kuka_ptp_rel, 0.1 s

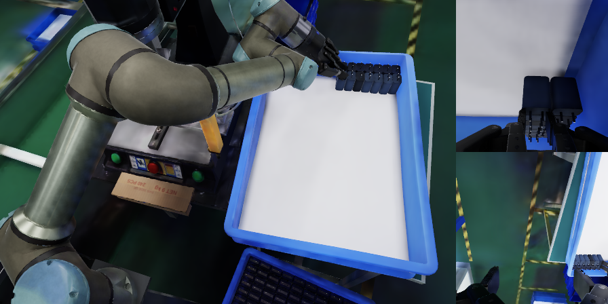R joints 46 -127 110 -95 -70 -41, 375 -437 422, 49 0 -87, -3 100 -1, 87. L joints 63 -33 63 -149 -132 47, 756 -57 70, 2 -75 -66, 100 7 -5, 26. Camera 76 -3 740, 44 26 -86, 28 -95 -14

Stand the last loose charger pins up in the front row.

L: PTP_REL {A1 0.25, A2 -1.28, A3 0.15, A4 1.32, A5 -0.12, A6 0.31}
L: GRIP(33.6)
